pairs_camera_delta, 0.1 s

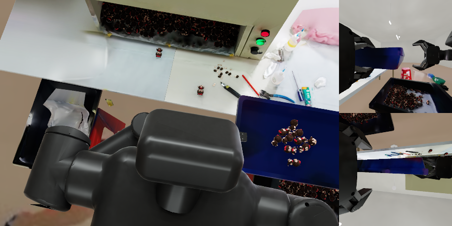R 342 229 908, 33 -91 26, 1 -28 -96, 107. L 219 81 958, 100 6 1, -3 28 96, 55. Camera 1100, 0 -27 -96

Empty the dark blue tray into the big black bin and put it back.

R: position x=+0 y=+0 z=+0 rotation rx=+0.1 ry=+0.0 rz=+0.1 | L: position x=+21 y=+0 z=-11 rotation rx=+0.1 ry=+1.6 rz=+0.0 grip=-41
